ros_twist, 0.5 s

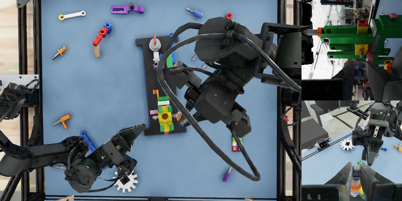R -47 -59 278, -67 55 -50, 63 78 1, 9. L -85 48 150, 59 -81 1, 0 0 -100, 16. Camera 4 2 697, -2 3 -100, 0 -100 -3

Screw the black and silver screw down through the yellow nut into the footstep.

right_twist: {linear: {x: -0.003, y: 0.035, z: -0.005}, angular: {x: 0.00, y: 0.01, z: 0.01}}
right_gripper: {position: 0.000}
left_twist: {linear: {x: 0.000, y: 0.000, z: 0.000}, angular: {x: 0.00, y: 0.00, z: 0.00}}
left_gripper: {position: 0.015}
